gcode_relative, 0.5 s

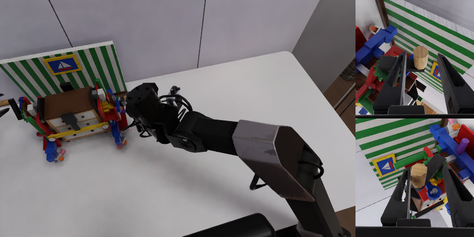R 446 54 157, 83 33 -44, -46 -3 -89, 36. L 520 384 165, 75 -37 -56, 60 0 80, 35. Camera 58 25 663, 51 -13 -85, -26 -97 0

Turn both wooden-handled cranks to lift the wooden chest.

T1 G91 G1 X-19.7 Y-8.6 Z6.4 A0.0 B0.0 C0.0 S36.2
T2 G91 G1 X-17.2 Y8.2 Z13.0 A-0.1 B0.2 C-0.1 S35.9
